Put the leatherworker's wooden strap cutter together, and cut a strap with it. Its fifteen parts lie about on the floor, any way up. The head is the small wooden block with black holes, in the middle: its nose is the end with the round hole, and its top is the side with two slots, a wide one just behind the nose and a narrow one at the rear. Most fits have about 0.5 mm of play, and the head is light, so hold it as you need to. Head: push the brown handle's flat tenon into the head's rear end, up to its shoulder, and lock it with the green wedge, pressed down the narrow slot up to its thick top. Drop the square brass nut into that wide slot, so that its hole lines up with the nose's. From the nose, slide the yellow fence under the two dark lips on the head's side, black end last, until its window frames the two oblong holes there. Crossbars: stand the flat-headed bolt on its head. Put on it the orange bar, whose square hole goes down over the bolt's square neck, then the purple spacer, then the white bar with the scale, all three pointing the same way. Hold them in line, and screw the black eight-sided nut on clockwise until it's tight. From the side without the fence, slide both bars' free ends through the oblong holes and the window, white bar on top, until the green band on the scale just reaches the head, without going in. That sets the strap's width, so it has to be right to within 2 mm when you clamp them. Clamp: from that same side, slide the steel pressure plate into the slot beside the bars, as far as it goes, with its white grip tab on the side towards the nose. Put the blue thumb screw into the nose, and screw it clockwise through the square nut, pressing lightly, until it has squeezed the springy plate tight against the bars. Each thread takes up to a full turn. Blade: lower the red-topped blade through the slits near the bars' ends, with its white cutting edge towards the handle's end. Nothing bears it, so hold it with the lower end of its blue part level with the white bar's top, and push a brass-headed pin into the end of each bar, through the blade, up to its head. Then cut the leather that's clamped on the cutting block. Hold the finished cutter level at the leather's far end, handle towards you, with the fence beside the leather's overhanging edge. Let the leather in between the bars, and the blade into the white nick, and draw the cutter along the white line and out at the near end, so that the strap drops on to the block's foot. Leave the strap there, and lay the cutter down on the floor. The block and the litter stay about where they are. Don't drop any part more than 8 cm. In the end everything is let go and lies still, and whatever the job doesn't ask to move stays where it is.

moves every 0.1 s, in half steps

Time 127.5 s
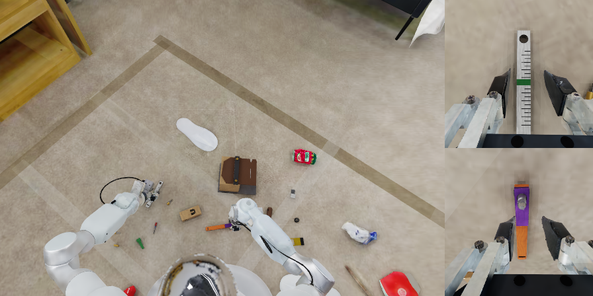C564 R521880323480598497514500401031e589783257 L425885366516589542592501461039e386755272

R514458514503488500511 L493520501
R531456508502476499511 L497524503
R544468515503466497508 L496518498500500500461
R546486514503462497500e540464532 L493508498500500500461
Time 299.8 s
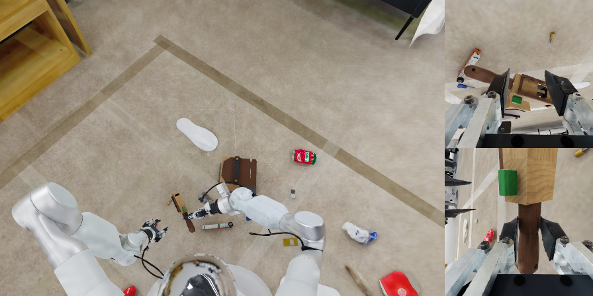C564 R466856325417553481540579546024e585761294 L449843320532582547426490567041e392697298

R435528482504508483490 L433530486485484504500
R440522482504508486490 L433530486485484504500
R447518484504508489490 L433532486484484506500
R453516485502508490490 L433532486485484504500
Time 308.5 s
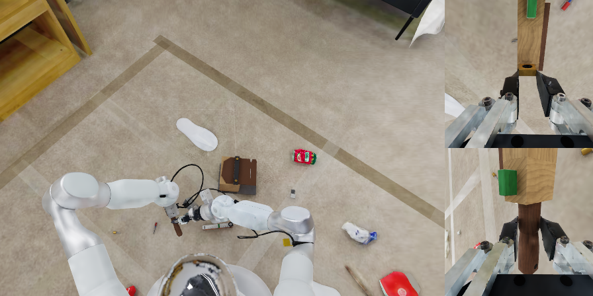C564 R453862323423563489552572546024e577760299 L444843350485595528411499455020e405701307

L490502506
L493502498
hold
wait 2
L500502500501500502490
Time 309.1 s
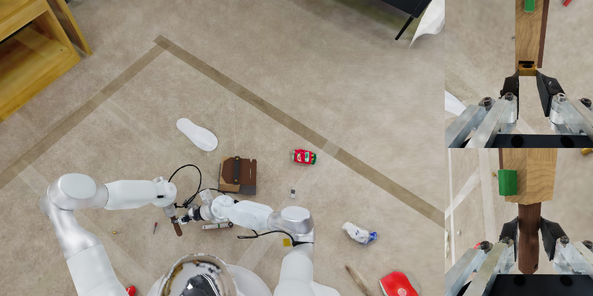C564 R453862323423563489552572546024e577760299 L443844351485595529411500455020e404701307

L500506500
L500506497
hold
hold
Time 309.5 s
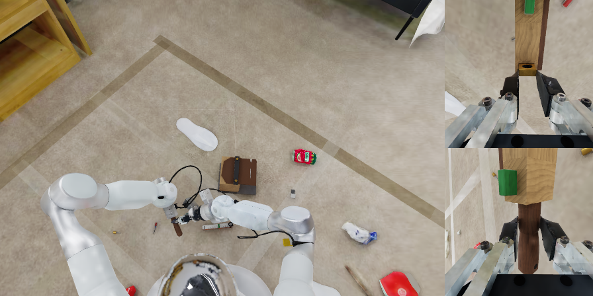C564 R453862323423563489552572546024e577760299 L443844351485595529411500455020e404701307

hold
hold
hold
L498502501
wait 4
L500500500501502502490
L502502499
L503502497
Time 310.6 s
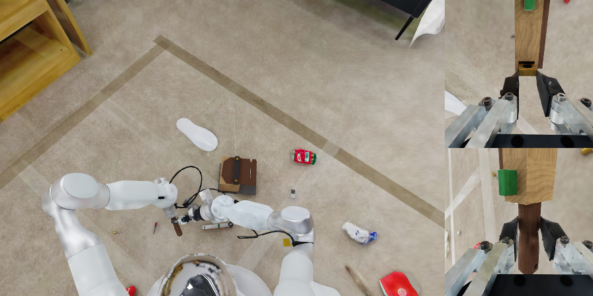C564 R453862323423563489552572546024e577760299 L443845351484594530410499456020e404701307

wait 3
L500502500
L500504500
L498506501
L498506504
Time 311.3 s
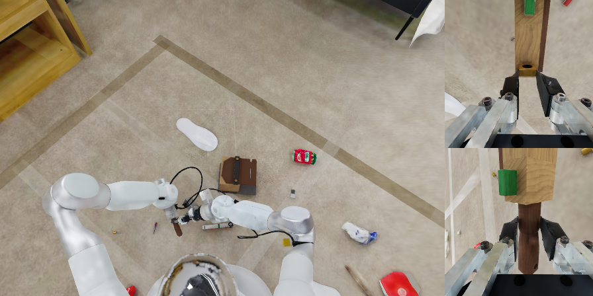C564 R454862323423563489552572546024e577760299 L444845351485594530410499456020e405702307

L497508505
L497510505
L497508505
R497498500 L498504504
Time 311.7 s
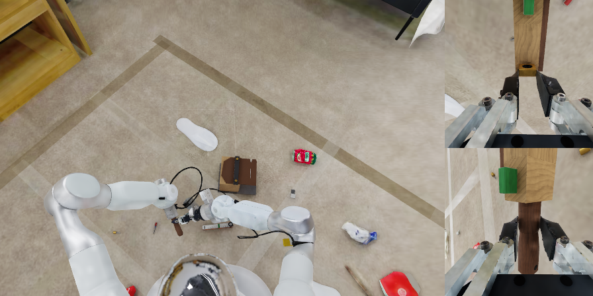C564 R454863323423563489553572546024e577760299 L443847351484594530410499456020e405703308

R496496498
R497496497
R499498498
R497498500
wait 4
L500496500499498498490
L499494498497498497490
L497496500493496495490
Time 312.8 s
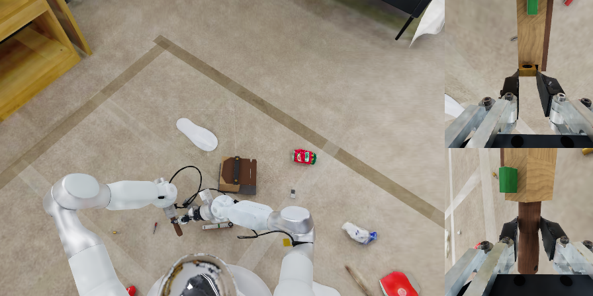C564 R453862322423563488552572546023e576760299 L443847351486595528411500455020e404703307

L496496501492494494490
L495496504495494494490
R504502502 L494496502493496495490
R504502502 L494498502
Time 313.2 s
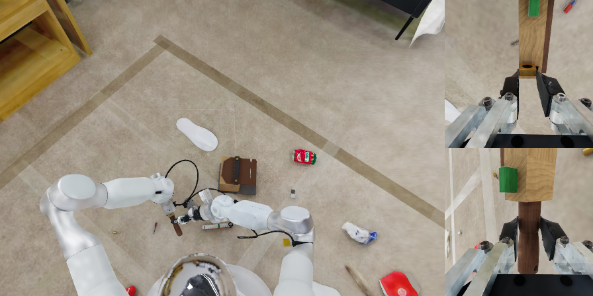C564 R453862323423563488552572546023e576760299 L443847351489597523412501453020e403703306

R504502502 L495498504
R503502500 L497498503
hold
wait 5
L496494498
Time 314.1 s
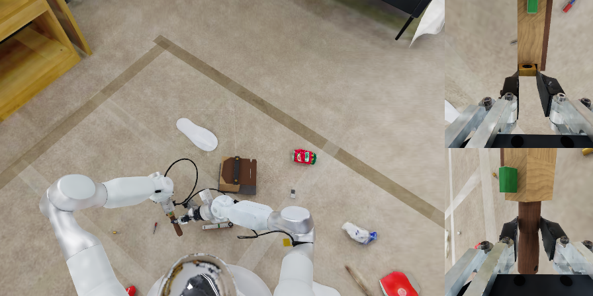C564 R453862323423563488552572546023e576760299 L442847351488597523412501453020e402703306

L492490496501498502490
L495494497
L499500496
hold
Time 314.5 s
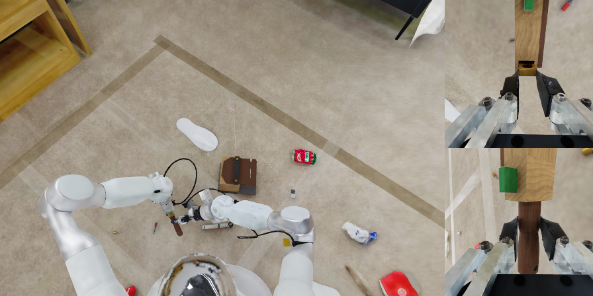C564 R453862323423563488552572546023e576760299 L441846351488597523412500452020e402702306

hold
L500504497
L502506499
L503504500
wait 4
L500502503
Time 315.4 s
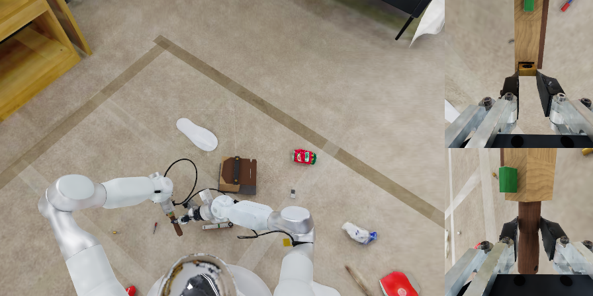C564 R453862323423563488552572546023e576760299 L441846351488597523412500452020e402702306

hold
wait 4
L501502502
hold
hold
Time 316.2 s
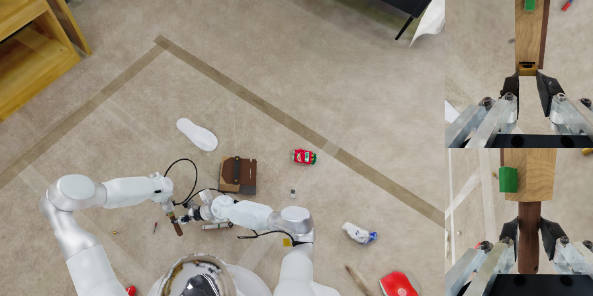C564 R453862323423563488552572546023e577760299 L441847351488597523412500452020e402703306

L500502500
hold
L500502503
L500502503
hold
L500504497
L500504497
L500504500
hold
L498504501
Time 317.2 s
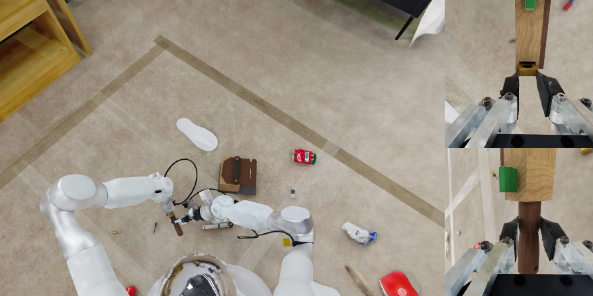C564 R454862323423563489552572546023e577760299 L441847352488597523412500452020e403703306

L497506500
L499504498
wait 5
L500502497
L500502497
L502502496
L502502496
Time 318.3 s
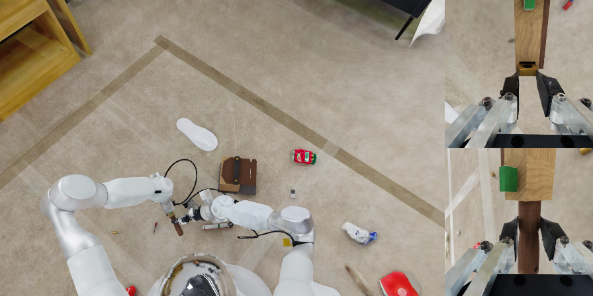C564 R454862323423563489552572545023e577760299 L441848352487596523412500452020e403703306

L502502496
L502502496
L502500496
hold
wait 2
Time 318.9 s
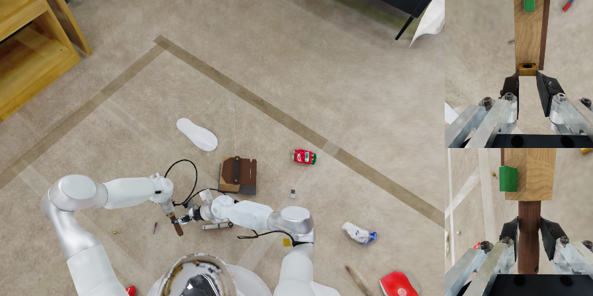C564 R454862323423563488552572545023e577760299 L441848351488596523412500452020e403703306

hold
L500498500
L499498498
L497496497
L497496497
hold
R503502503
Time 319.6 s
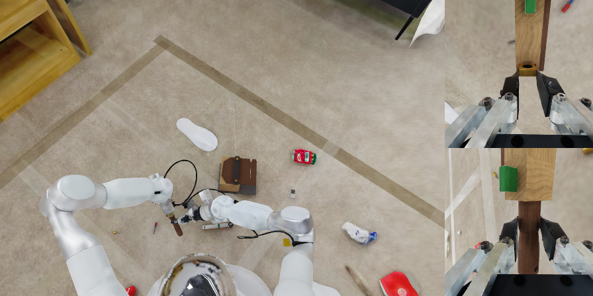C564 R453862322423563488552572546023e576760299 L441848351488597523412500452020e402703306

R503502503
R503502503
R503502503
R503502503
R503502503
R503502503
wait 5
L498498501496500495490
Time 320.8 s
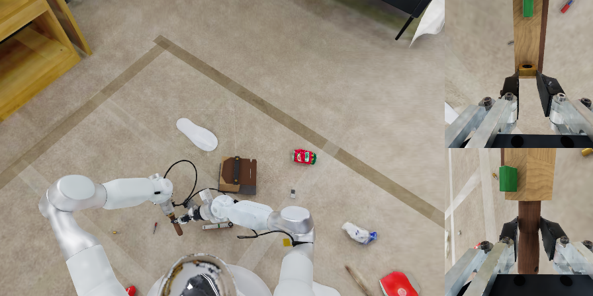C564 R453862323423563489552572546023e576760299 L441848350488597522412500452020e402703306

L498494501492498491490
L499492508487496485490
L500492513484498482490
L496494520484496482490
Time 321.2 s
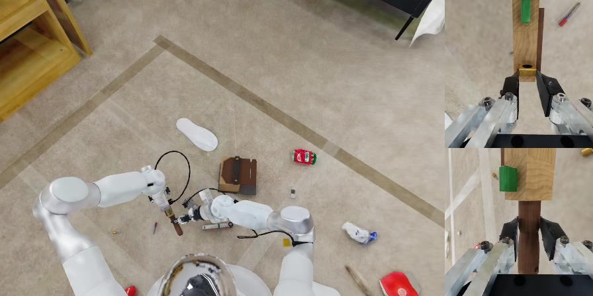C564 R453862323423563489552572546023e576760299 L441847349499599511413504451020e398703304

L496496517483496483490
L496498514483496483490
L495498515483496483490
L493498514486496483490
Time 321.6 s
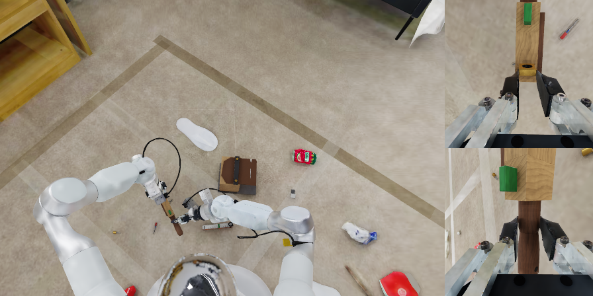C564 R453862323423563489552572546023e576760299 L441848349512599497415509449020e397706303

L495498515487496485490
L496500511492496491490
L496502511
L505500503
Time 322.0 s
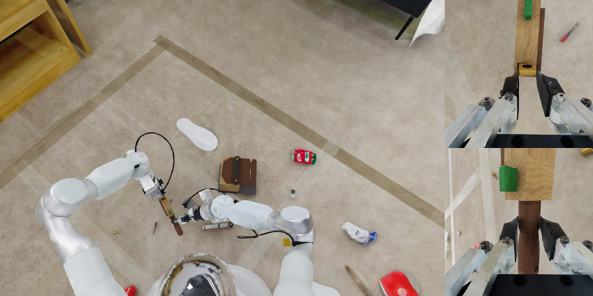C564 R453862323423563489552572546023e576760299 L440848351517598492416511446020e397708303

L507498502
L505498503
hold
hold
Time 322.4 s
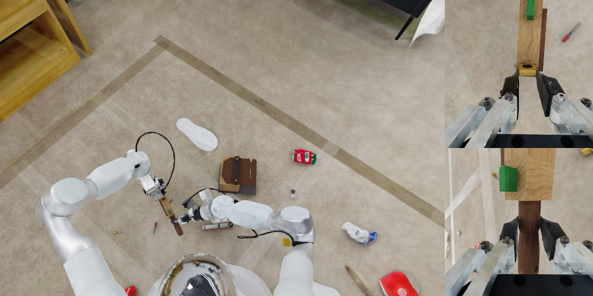C564 R453862323423563489552572546023e576760299 L441848351517598492416511447020e398708303

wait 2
L500504500
L499508498500502500490
L500510500
L500508500
L498506501
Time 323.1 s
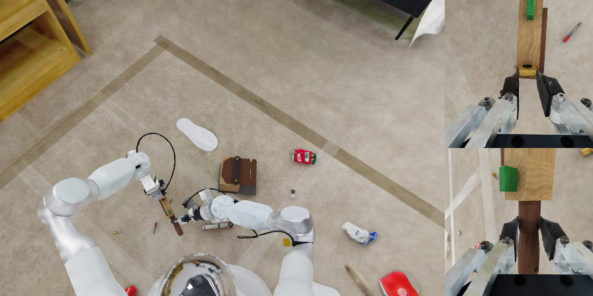C564 R453862323423563489552572546023e576760299 L441849351518598492416511447020e398709304

L497506503
L498504501
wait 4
L500502500
L498502501
L497502500
L496502501
L496500501
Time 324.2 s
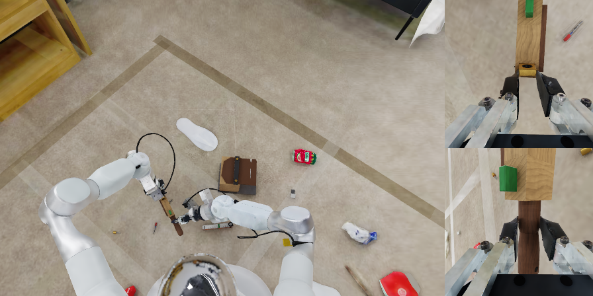C564 R454862323423563489552572546023e576760299 L441850351518598492416511447020e398709304

L496500501506502508490
L496502501514502514490
L502498499519502516490
L502496499518502519490
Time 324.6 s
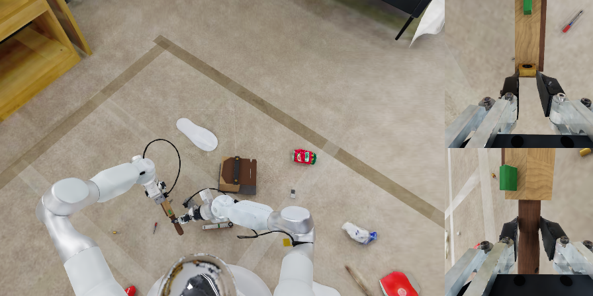C564 R454862323423563489552572545024e576760299 L440850352508600502414508449020e398707304

L503498497518502519490
L503498497518502519490
L503498497517500517490
L503500497516500515490
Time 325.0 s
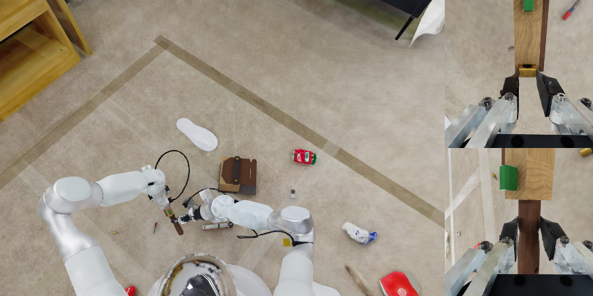C564 R453862323423563489552572546024e576760299 L440850352494599515414503449020e400705305

L503500497512502511490
L503500497508502509490
L503498500504500505490
L503498500
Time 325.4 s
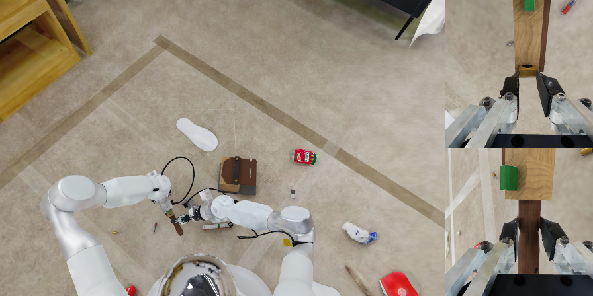C564 R453862323423563489552572546024e576760299 L440850351489597520414501450020e402705306

hold
hold
L501498502497498497490
L498500501493496495490
L500500503492496494490
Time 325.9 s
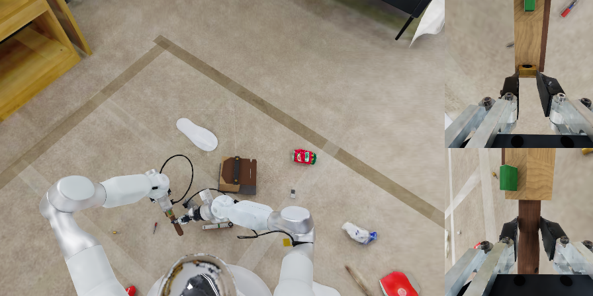C564 R453862322423563488552572545024e576760299 L440850351491598518414501449020e401705306

L498502504492496494490
L497502503496496495514
L497500503499498498511
L498500501499498498509
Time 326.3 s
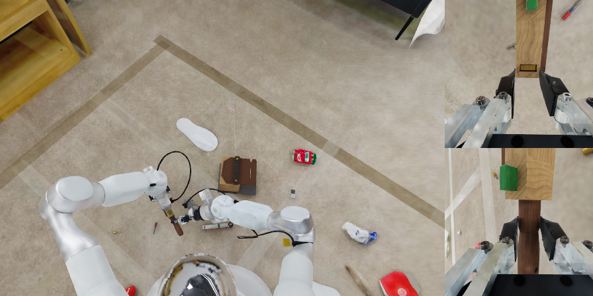C564 R453862322423563488552572546024e576760299 L440850351493599514415502448028e401705305

hold
hold
hold
hold
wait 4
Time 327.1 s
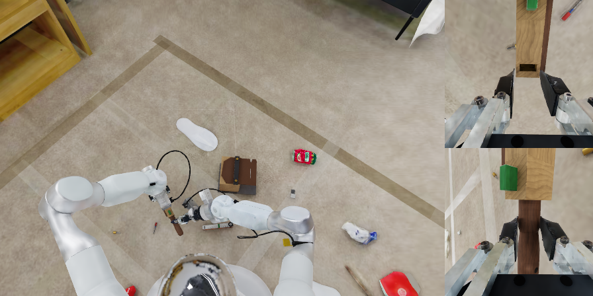C564 R453862323423563488552572546024e578759299 L439851351494599514415502447029e400705305

R521478500507506502490 L503474497
R540458498514510504490 L505448496
R552444493515510508490 L514446498496494495539
R550440491515510508490 L519458497489488491539
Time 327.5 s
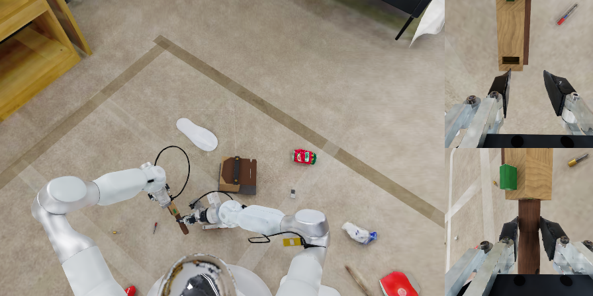C564 R462855324421562500554569549024e589756295 L441843350495599510417502444047e398701303

R543440489515510508490 L517464501489486491530
R535434486513510510490 L516468510489484491512
R538434483513510510490e571484450 L519472510487482490500
R543442489512510508490e567486449 L516476510488482492500
